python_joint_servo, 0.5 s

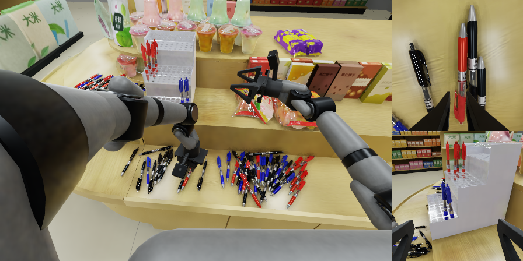R joints -16 29 -10 -95 33 6 -57, 623 -74 325, 38 93 0, 93 -38 -1, 89. L joints -58 4 -87 -41 -77 -57 -17, 468 79 44, -9 3 -100, 37 93 0, 17. Torso joints 539. Base. Camera 65 59 663, 70 0 -72, 0 -100 0
right.servo_j([-0.272, 0.511, -0.176, -1.656, 0.582, 0.101, -0.989])
right.gripper.move(0.089)
left.servo_j([-1.013, 0.067, -1.522, -0.720, -1.347, -0.991, -0.300])
left.gripper.move(0.017)
torso.move(0.539)
base.move(0.000, 0.000, 0.000)

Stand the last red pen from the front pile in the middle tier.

left.servo_j([-0.980, 0.041, -1.511, -0.679, -1.389, -0.984, -0.287])
